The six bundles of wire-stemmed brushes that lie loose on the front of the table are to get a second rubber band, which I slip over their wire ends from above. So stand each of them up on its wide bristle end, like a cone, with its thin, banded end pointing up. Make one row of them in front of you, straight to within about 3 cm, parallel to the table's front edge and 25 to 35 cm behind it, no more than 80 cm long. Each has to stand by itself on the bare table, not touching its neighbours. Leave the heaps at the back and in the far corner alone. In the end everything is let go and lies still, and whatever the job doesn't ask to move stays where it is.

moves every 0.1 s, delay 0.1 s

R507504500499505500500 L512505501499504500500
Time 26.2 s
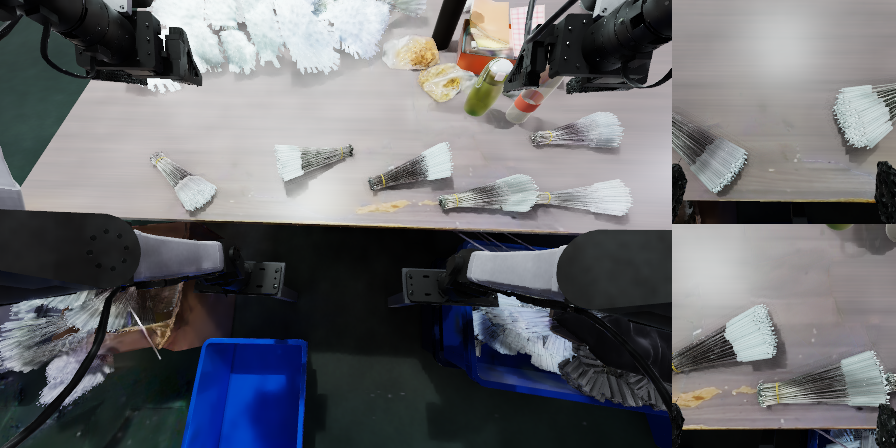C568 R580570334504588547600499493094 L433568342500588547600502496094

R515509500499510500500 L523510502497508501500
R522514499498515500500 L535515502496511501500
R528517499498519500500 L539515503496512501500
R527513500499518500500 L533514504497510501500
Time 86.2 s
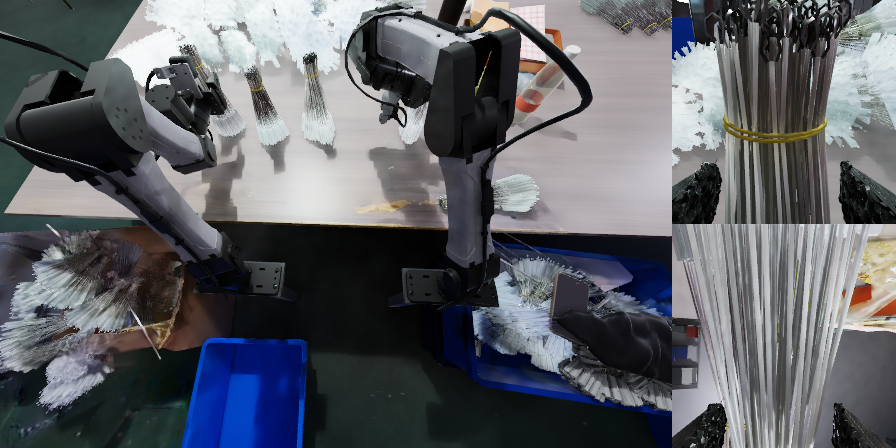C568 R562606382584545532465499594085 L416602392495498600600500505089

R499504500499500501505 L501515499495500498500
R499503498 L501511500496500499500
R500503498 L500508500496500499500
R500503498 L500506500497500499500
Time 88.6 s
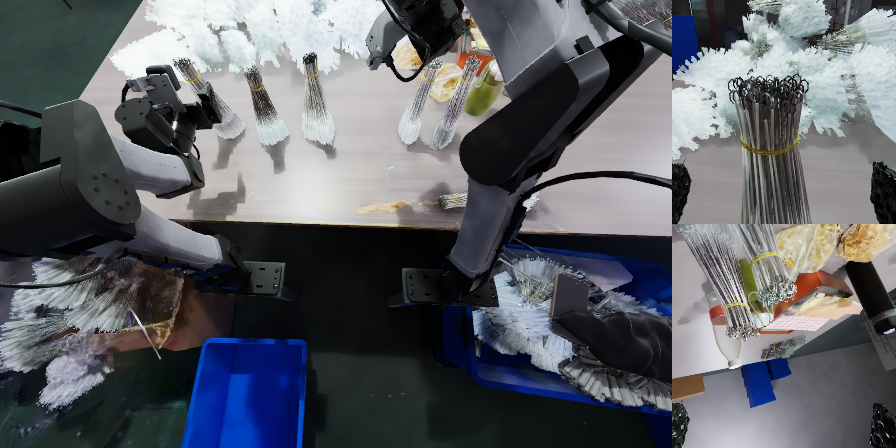C568 R549569363554567552456470585089 L418592370496498600600500504090

R515512476495504511500 L505484485504503498500
R515515480495504511500 L505484485504503498500
R514520480494504511500 L506484484504503499500
R520526476492505511500 L506481480504503499500
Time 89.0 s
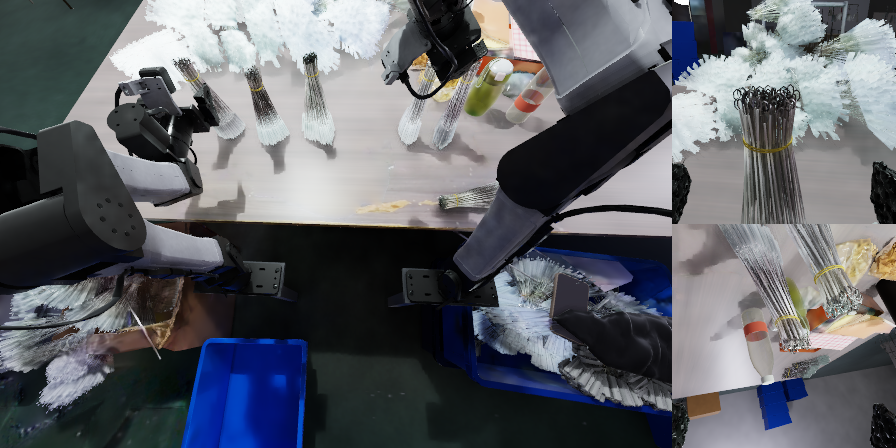C568 R555574355551574543461475589089 L418590367496496600600499504090

R514517484496504510500 L505483484504503499500
R510517486498503510500 L506484484503504499500
R508522485498503510500 L507488483503504498500
R512529481496503511500 L508487480503504498500
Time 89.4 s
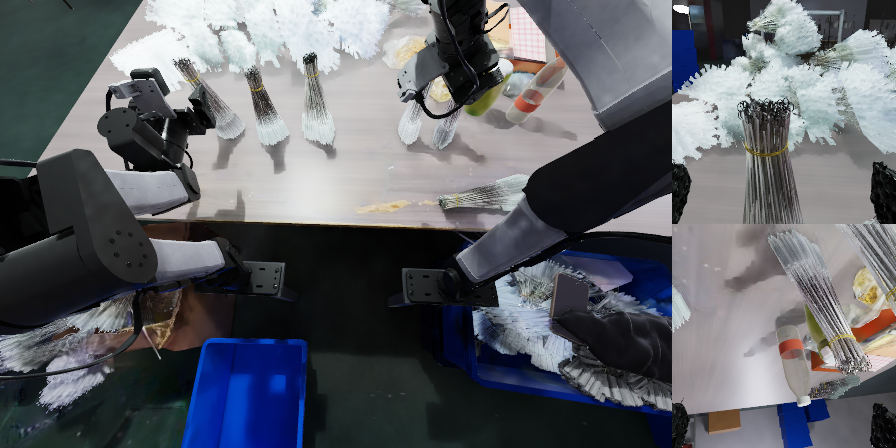C568 R561581347548581534468480593089 L419587362497494600600500503090

R508521488498502509500 L507487484503504498500
R507521489498502509500 L505487486502504499500
R507524489498501509500 L504488486501504499500
R512531484495502510500 L504487484500504499500
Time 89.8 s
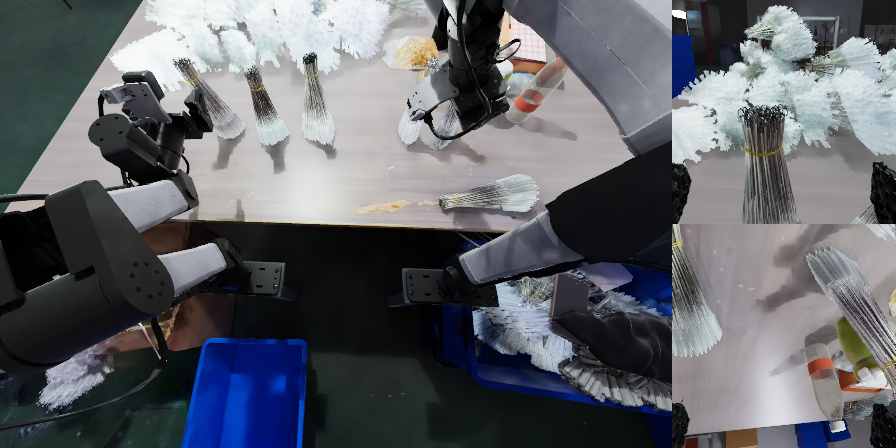C568 R566589340544586527475483595089 L419584357498492600600500502090

R508522490497501508500 L505489487500505498500
R507522492498500509500 L501493497498505498500
R507526491498500509500 L496496506496505497500
R512533485496501510500 L492493512495504497500
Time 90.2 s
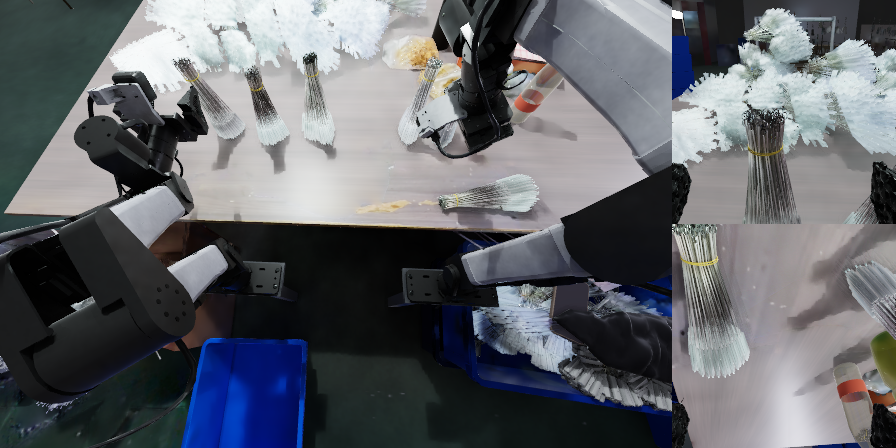C568 R572599332539590517482489598089 L418584356500496600600498500090

R508523491497500508500 L493486511498503499500
R507523493498499508500 L498489508500502500500
R508526492498500508500 L501498505500500501500
R511532487497501509500 L502502506499499501500
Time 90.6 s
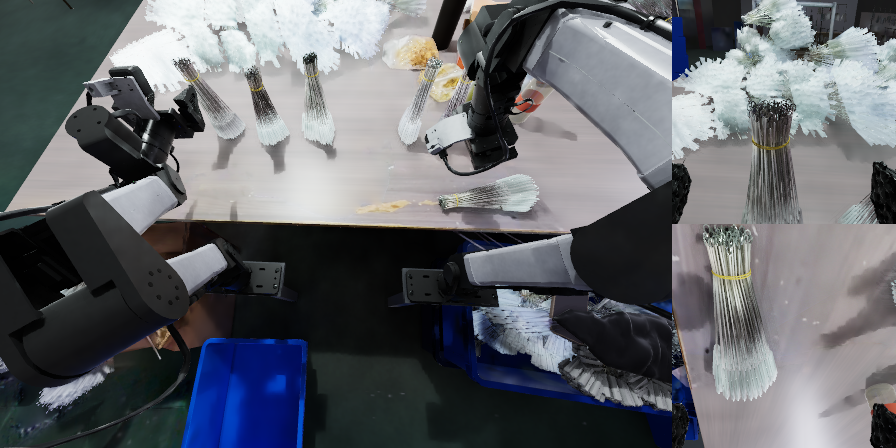C568 R576606327536593511486494599089 L417585358501499600600497499090

R507525491498500508500 L502501505
R503522497500499507500 L501502505500497502500
R501519500501498506500 L498503505500496501500
R502519499501498505500 L498503505501496501500
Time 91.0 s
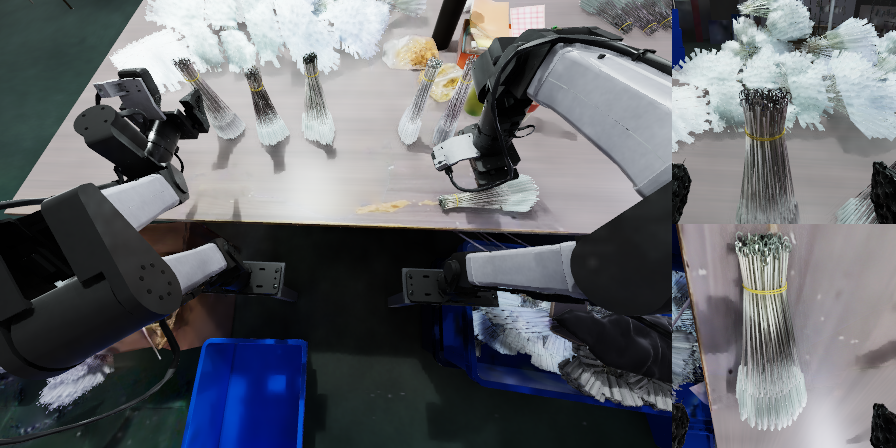C568 R580615322531595505490498599089 L418588360501503600600496499090

R502516500501498504500 L497501504501496502500
R501513502501498504500 L498497503502496503500
R500511503501498504500 L498493502504496503500
R500510502501498504500 L498493502504497503500
